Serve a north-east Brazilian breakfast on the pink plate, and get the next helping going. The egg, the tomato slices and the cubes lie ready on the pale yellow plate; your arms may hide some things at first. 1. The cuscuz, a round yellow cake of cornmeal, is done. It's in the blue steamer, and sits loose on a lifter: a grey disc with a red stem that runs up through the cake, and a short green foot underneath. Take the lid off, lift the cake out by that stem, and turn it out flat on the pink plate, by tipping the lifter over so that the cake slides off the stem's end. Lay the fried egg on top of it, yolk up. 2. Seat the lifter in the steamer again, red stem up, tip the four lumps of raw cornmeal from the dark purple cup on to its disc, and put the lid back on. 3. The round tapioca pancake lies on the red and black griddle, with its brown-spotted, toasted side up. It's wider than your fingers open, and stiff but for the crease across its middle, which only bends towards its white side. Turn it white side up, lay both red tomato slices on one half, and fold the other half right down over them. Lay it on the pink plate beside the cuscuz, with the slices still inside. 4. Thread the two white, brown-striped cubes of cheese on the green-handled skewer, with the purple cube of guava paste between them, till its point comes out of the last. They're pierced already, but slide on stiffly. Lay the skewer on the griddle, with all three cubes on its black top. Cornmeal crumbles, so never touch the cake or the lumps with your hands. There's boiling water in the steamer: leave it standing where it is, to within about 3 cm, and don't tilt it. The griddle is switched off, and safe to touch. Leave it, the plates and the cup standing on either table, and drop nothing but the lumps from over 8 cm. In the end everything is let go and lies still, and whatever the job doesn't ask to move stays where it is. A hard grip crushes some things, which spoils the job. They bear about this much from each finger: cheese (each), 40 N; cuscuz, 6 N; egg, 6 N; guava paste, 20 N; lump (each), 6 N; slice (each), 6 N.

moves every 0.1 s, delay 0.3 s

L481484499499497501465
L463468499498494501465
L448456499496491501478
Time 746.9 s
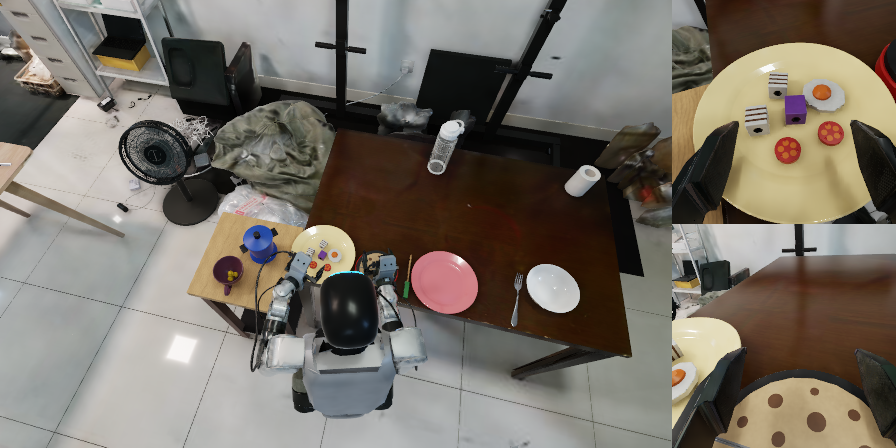C560 R529771385488507599599511511080e537755295 L476770376552535578582505443079e447750295

L445453500496490501495
L442457503493488501500
L441459507491487501500
L439467514487485501500
L438475518484483501500
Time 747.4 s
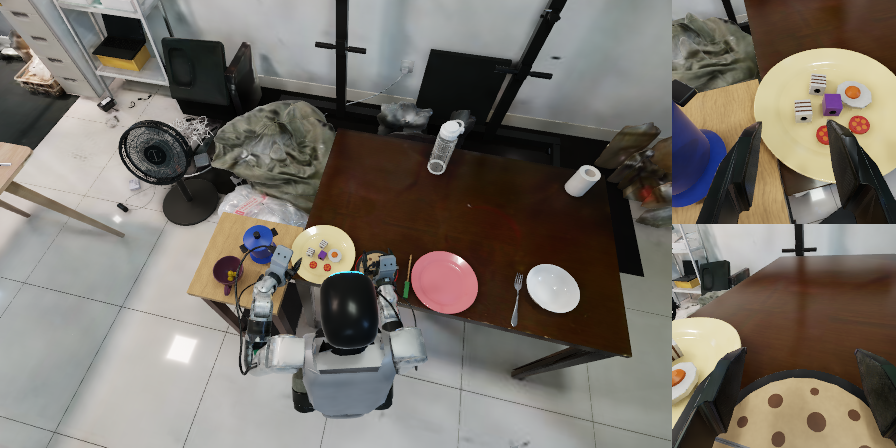C560 R529771385488507599599511511080e537755295 L459757376543540581587506451045e439746296

L441485519483482501500
L445490517483483500500
L465497509488489500500
L480502502493493500500
L492503499497497500500
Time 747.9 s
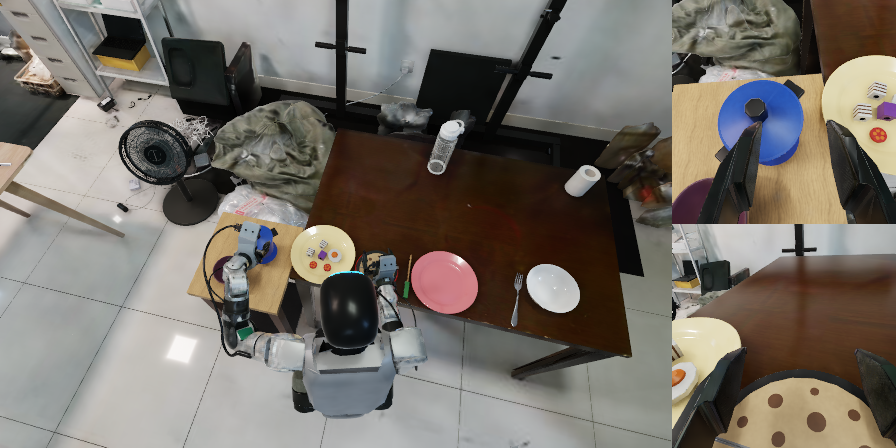C560 R529771385488507599599511511080e537755295 L436743383525555580595502469045e430733308

L493498500
L494497500
L493494501
L495495501
L496496501
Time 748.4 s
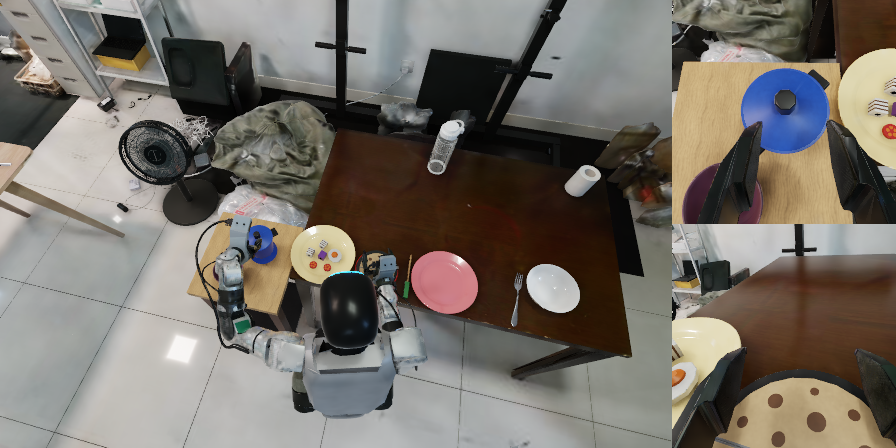C560 R529771385488507599599511511080e537755295 L430744384521562575597498474045e428728312

L498498500
hold
hold
hold
hold
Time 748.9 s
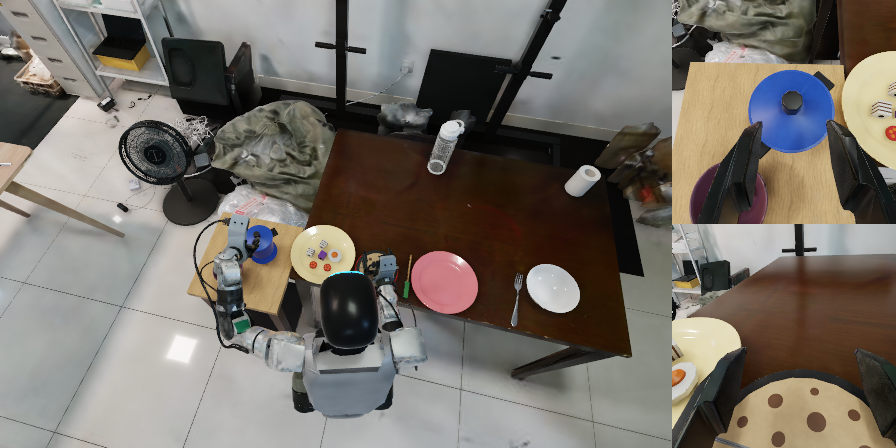C560 R529771385488507599599511511080e537755295 L429743384520562576597499476045e428728312

L504514511
L507528523
L508531525
L506527520
L503515511500501501460
L503508506500501501460
L503503502500501501470
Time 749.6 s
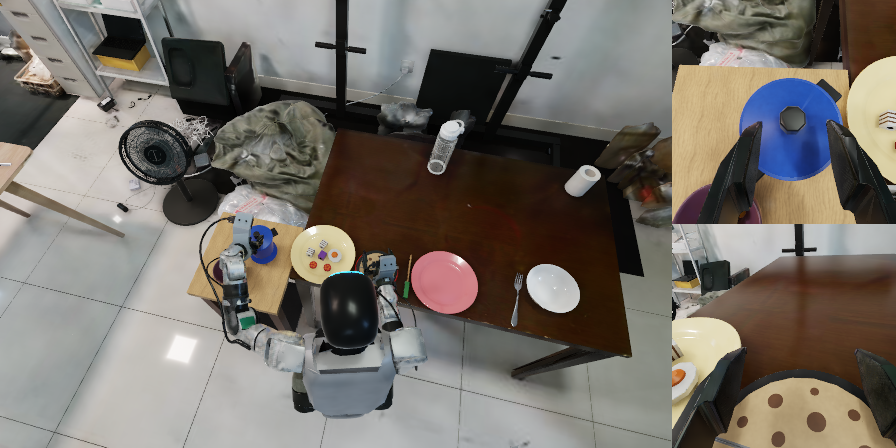C560 R529771385488507599599511511080e537755295 L430750390520562576597498476045e431730315

L504502501500501500482
L503502501500501500482
L504501501500501500482
L503502500
L502502500
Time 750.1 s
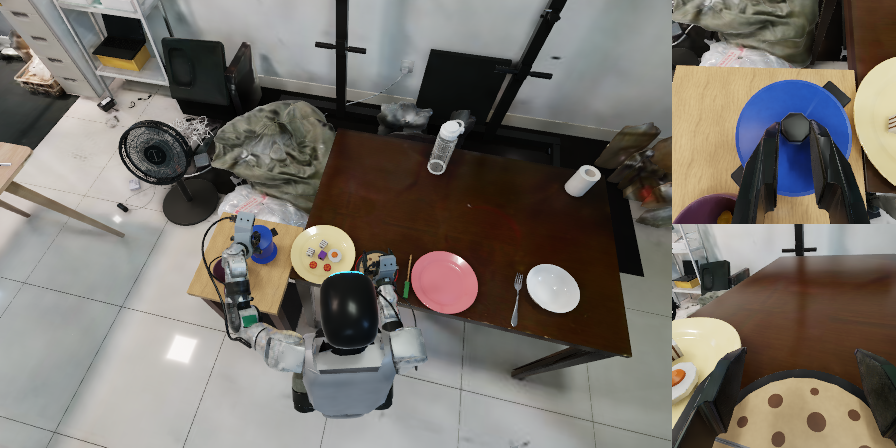C560 R529771385488507599599511511080e537755295 L430752392520562576597499476020e432730317

L502501500
L502502500
L502501500
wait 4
L501488496
L501474492
L503473476501504500490
L503477463502506500490
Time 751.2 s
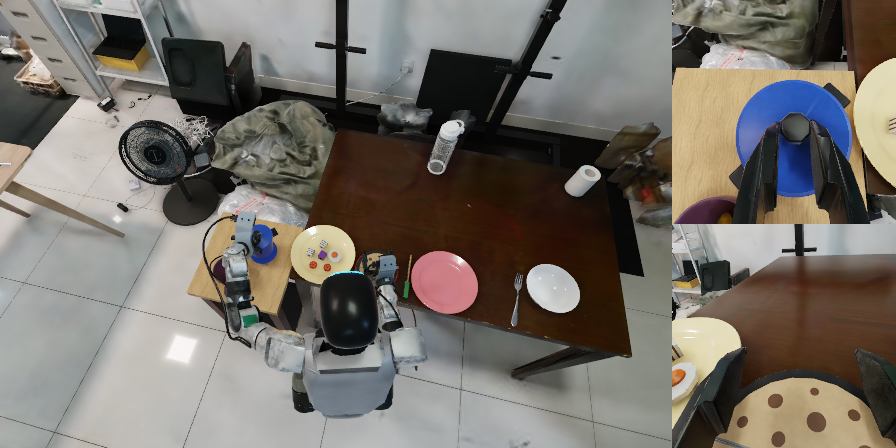C560 R529771385488507599599511511080e537755295 L431752392519562576597499476020e432730316

L504483452503508500490
L506483449504509500490
L506486448505509500490
L505489449506509501490
L503505460506507501490
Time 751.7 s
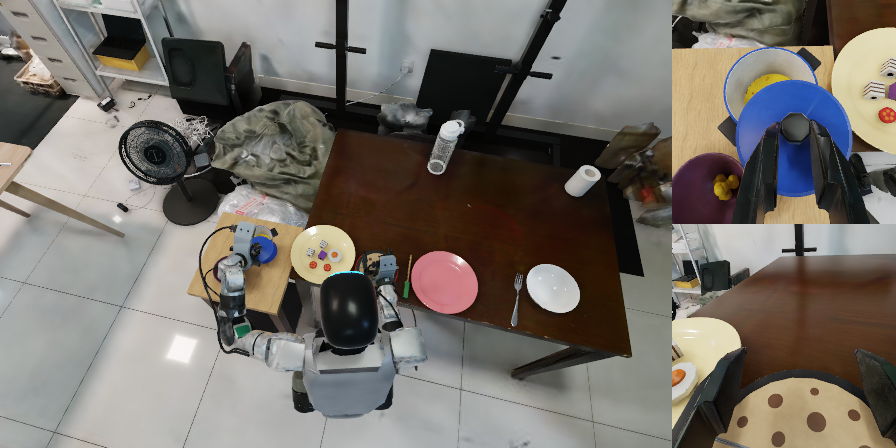C560 R529771385488507599599511511080e537755295 L433749377525565572595497469020e428731307

L502520471506506501490
L500536488505504501490
L496546499505502503490
L496551504503501503490
L495554502501500503490
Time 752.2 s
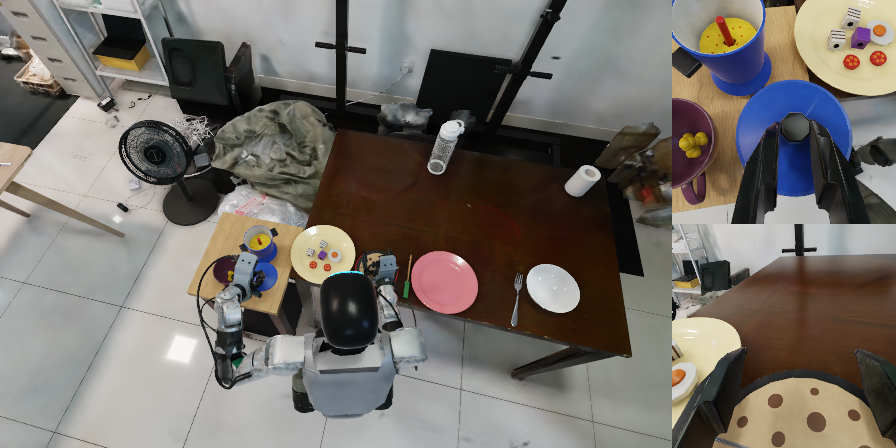C560 R529771385488507599599511511080e537755295 L437755358535563570591495459020e428736287

L495544500500501503490
L496535499500501503490
L496518499501501503490
L497507499
L496500500501500502524
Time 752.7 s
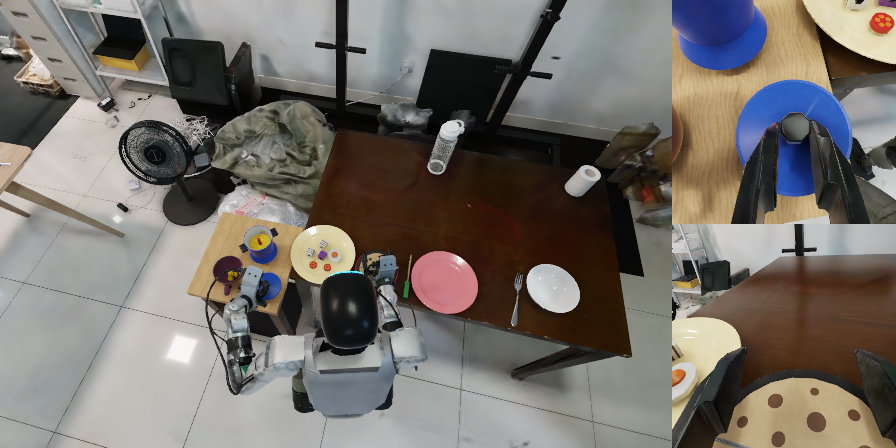C560 R529771385488507599599511511080e537755295 L437776358535561571591496458020e434742283

L496499500501499501524
L496499499501499501519
L496499499
L496499499
L497499499
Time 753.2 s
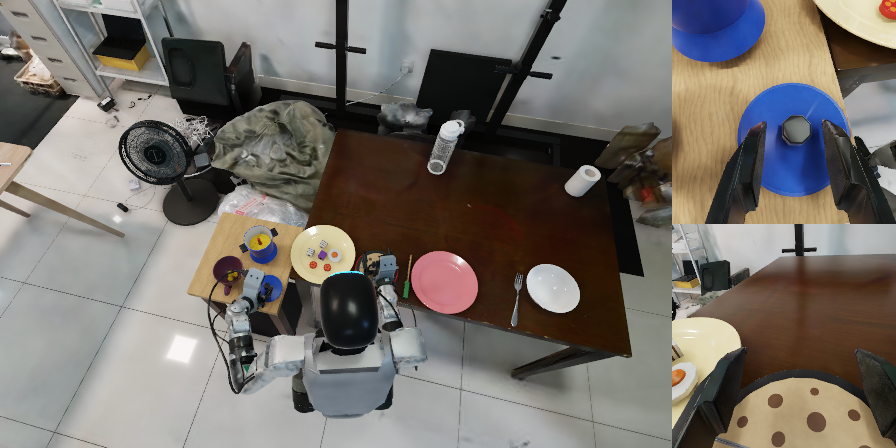C560 R529771385488507599599511511080e537755295 L437779358535561571590498457040e435743283

L498499499
hold
hold
hold
hold
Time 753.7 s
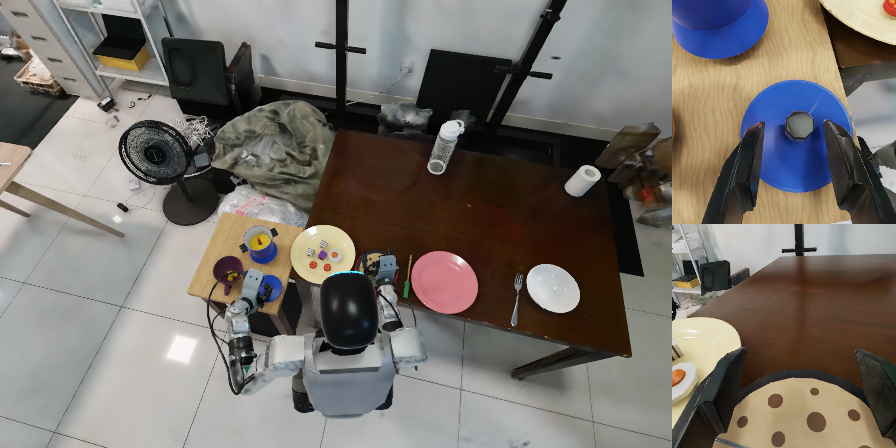C560 R529771385488507599599511511080e537755295 L436779358534561571591498458041e435743283

hold
L498484497
L497469495
L500454498499501499480
L504449503498501497480
L505448507497500497488
L505448510497499496500
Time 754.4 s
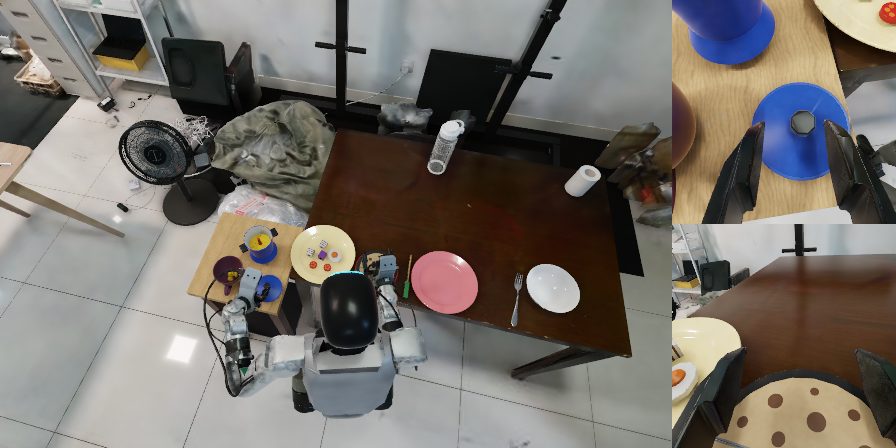C560 R529771385488507599599511511080e537755295 L435773357533562571591500458038e433741282

L501458519495498498500
L497468526492498499500
L492488532490497501500
L488504534488496502500
L487515534489496503500
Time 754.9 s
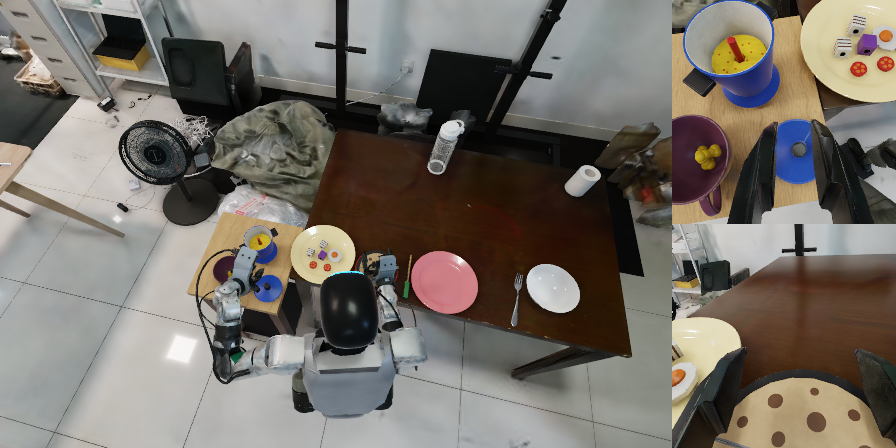C560 R529771385488507599599511511080e537755295 L436750364534563570590500457023e426733292

L484516533490496505500
L485517530491496505500
L485515529492496506500
L489511518494497504500
L494509507496499502500
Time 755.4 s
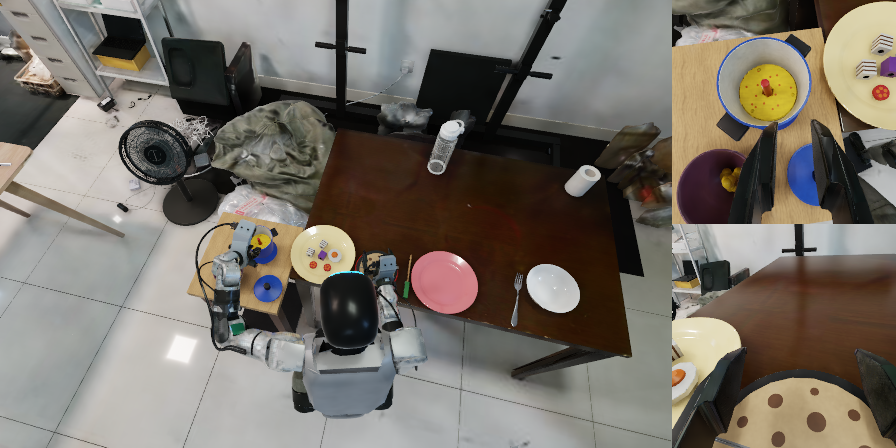C560 R529771385488507599599511511080e537755295 L432749379530572563592497460023e425724310

L497504500
L500498502
L500498502
L500497502
L500497502
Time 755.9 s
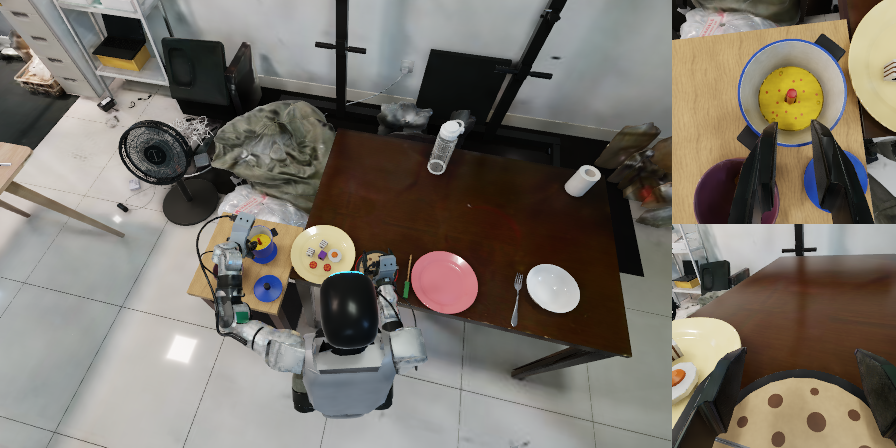C560 R529771385488507599599511511080e537755295 L428753384525577559593499462023e428721317

L501498502
hold
hold
hold
hold
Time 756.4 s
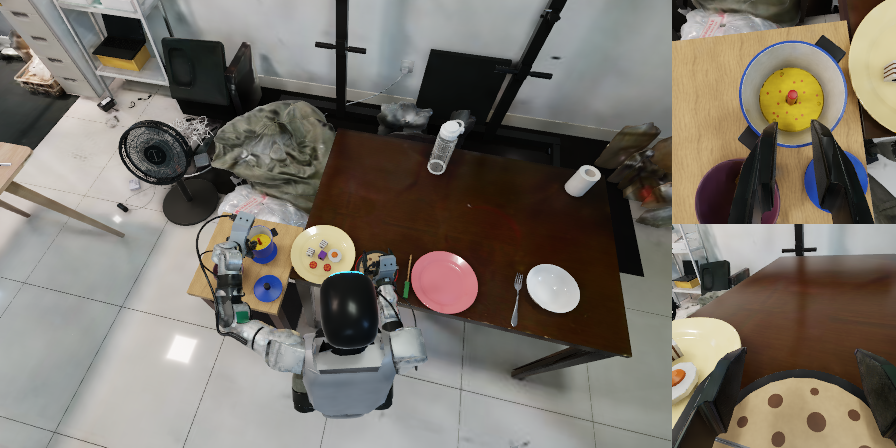C560 R529771385488507599599511511080e537755295 L428752385525577559593499463023e428721318

L504514509498500501500
L508527519495500502500
L508532519495500502500
L501530513496499503500
L497518505498499503500
L498508502
L498501500500500501478
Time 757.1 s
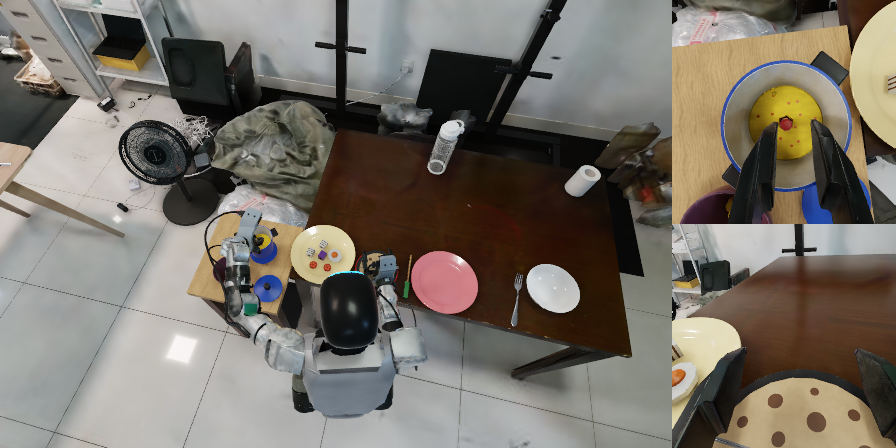C560 R529771385488507599599511511080e537755295 L432759391525579556592498462023e433721324

L500500500500500501478
L500500500500500501491
L500500500500500500493
L500500500500500500493
L500501500500500500493
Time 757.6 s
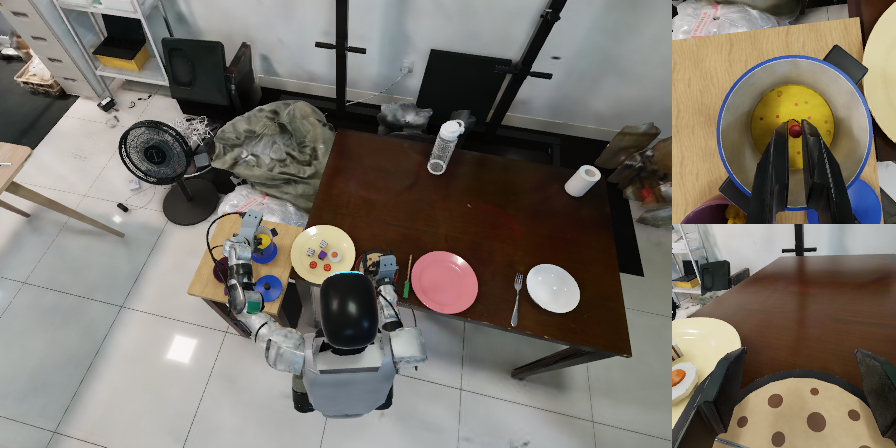C560 R529771385488507599599511511080e537755295 L431762392523580556593499463009e435722325

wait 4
L500488499
L500476499
R493490495499492494463 L501461500501501499493
R486480489499485488463 L501452501503501498493
R478470484498478482476 L501449500505501498493
R474466483498475480494 L503449499505501497493
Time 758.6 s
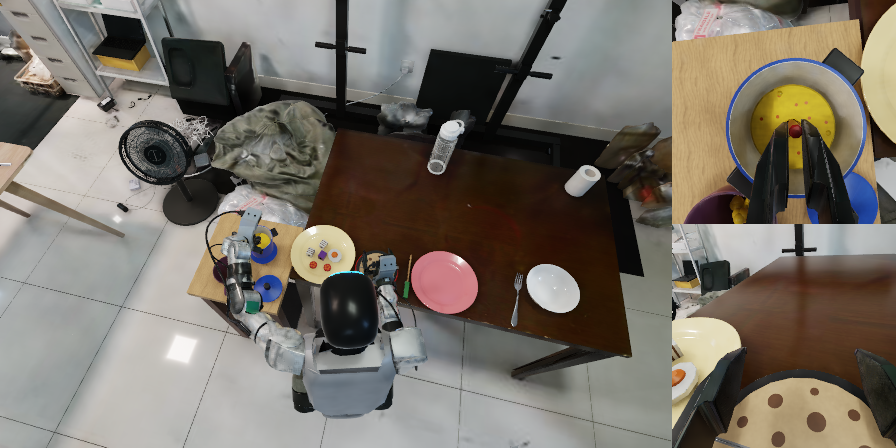C560 R529770385487508599599511512073e538755295 L431758391523580556593499463009e434720325

R471464481500473478500 L509449496508505494493
R470464479502471477500 L514449494511509491493
R469467478509472478500 L526462487511512483493
R470468480516473480500 L536474482509512476493
R472473482522475484500 L545486476507513469493
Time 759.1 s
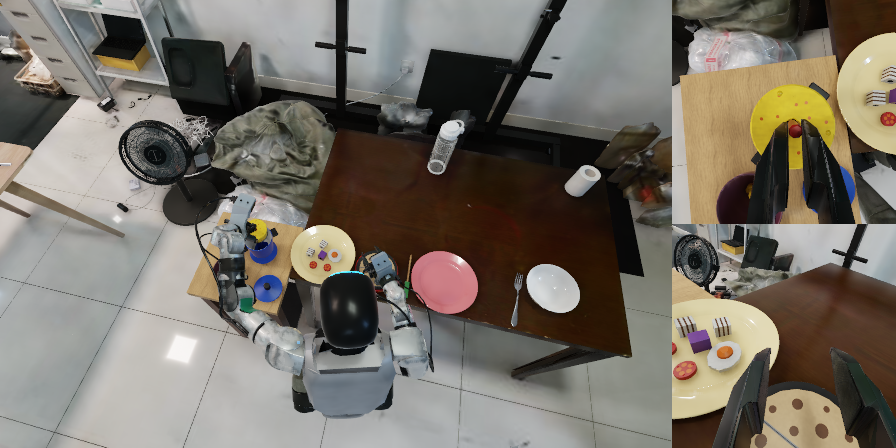C560 R519757378457515589588485545043e548753292 L432736392527574561592499460009e431713324

R474474485525477487500 L548487475507513466493
R477479487527479490500 L550488474507513465493
R479483488527481491500 L548487474508512465493
R480484487528480491500 L546487473508512465493
R479484487529480491500 L545488472507512466493
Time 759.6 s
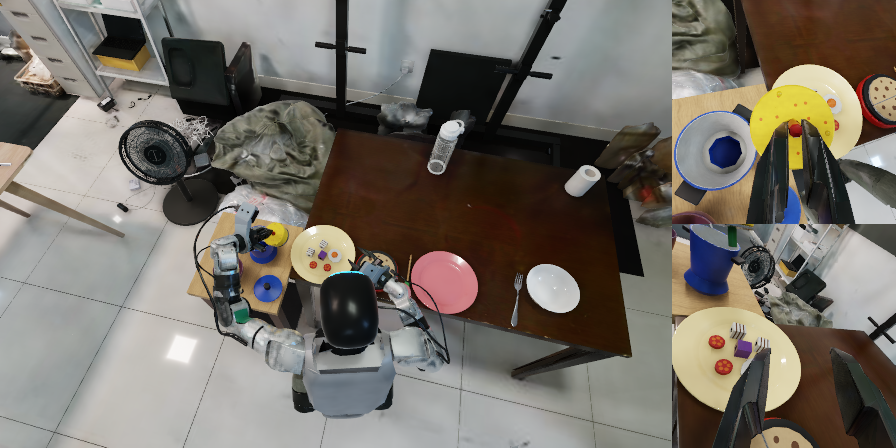C560 R506745370428508569557450565043e557749296 L448732383562551560578471444009e429721318

R488490492519487493500 L543489472507512467493
R496497496509494497500 L543492471506512467493
R503500501 L527492481505508478493
R504500503 L512492490504504490493
R504499504 L501494496503501498493
